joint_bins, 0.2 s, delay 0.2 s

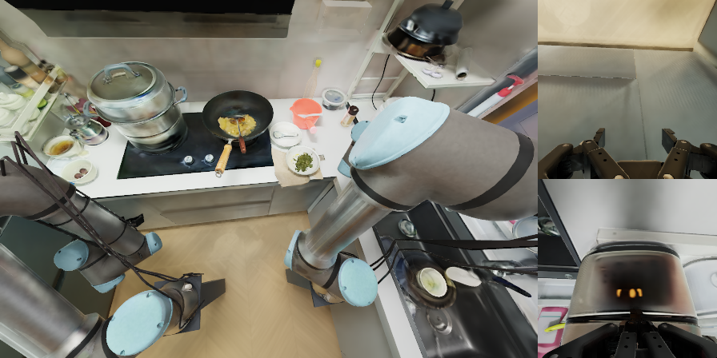R joints 54 -72 127 -193 -131 30, 437 -656 200, 7 -86 -50, 100 8 -1, 0. L joints 118 -39 145 -231 -106 21, 367 544 -83, 61 2 -79, -3 100 -1, 77. Camera 67 -3 773, 45 -12 -89, -14 -99 7

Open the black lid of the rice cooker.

127 128 126 126 127 125 0 128 128 128 128 128 128 226
